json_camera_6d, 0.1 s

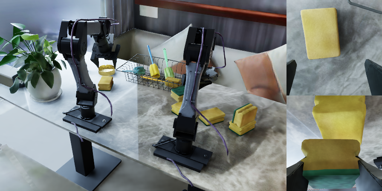R 206 -20 1303, -21 88 43, 54 47 -70, 51. L -189 -156 1452, 11 48 87, 98 8 -17, 87. Camera 757, 0 -85 -52
{"right": {"position": [0.206, -0.020, 1.303], "rotation": [0.817, -0.084, 0.570, 0.537, 0.470, -0.700], "gripper": 0.051}, "left": {"position": [-0.189, -0.156, 1.452], "rotation": [0.147, -0.872, 0.467, 0.983, 0.076, -0.167], "gripper": 0.087}}

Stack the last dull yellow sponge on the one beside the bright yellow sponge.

{"right": {"position": [0.213, 0.002, 1.309], "rotation": [0.814, -0.058, 0.578, 0.542, 0.432, -0.721], "gripper": 0.044}, "left": {"position": [-0.200, -0.130, 1.465], "rotation": [0.107, -0.848, 0.519, 0.992, 0.061, -0.106], "gripper": 0.087}}
